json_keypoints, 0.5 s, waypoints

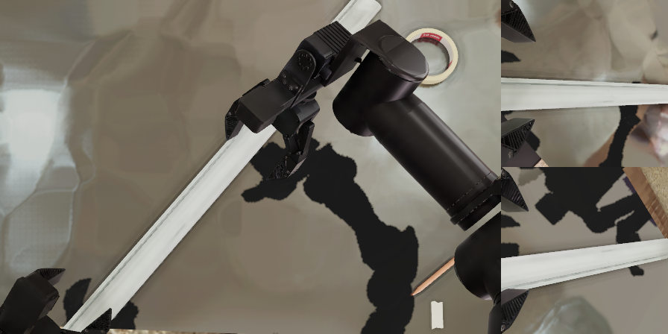R 419 6 55, -38 39 -84, 72 69 0, 89. L 202 256 68, 45 -34 -83, -62 -78 -1, 89. Camera 161 4 1039, 24 0 -97, 1 -100 0
{"right": {"points": [465.0, -40.7, 155.9, 380.0, -31.4, 55.7, 458.1, 43.9, 55.3]}, "left": {"points": [147.7, 296.5, 167.4, 167.6, 212.7, 67.6, 235.4, 298.5, 68.9]}}

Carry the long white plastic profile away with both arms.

{"right": {"points": [483.3, -13.9, 158.1, 397.8, -5.6, 57.5, 477.8, 71.7, 57.4]}, "left": {"points": [127.6, 291.6, 162.3, 141.4, 209.1, 60.6, 210.5, 292.2, 60.0]}}
